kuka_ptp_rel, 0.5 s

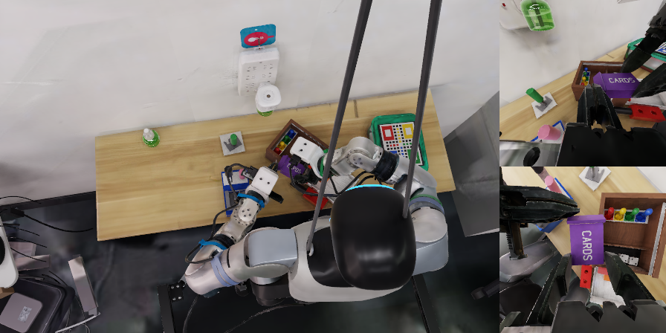R joints -52 -19 52 0 76 72 -22, 223 47 118, 9 48 -87, 84 -51 -18, 42. L joints 9 47 -38 -6 -27 -18 6, 234 113 127, 83 -46 -30, -50 -86 -6, 0. Camera -71 178 1220, 27 0 -96, 0 -100 0

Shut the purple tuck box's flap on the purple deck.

R: PTP_REL {A1 0.00, A2 -0.11, A3 0.04, A4 -0.07, A5 -0.27, A6 -0.44, A7 0.65}
R: GRIP(0.0)
L: PTP_REL {A1 0.27, A2 -2.66, A3 -1.54, A4 2.33, A5 2.71, A6 -1.42, A7 1.12}
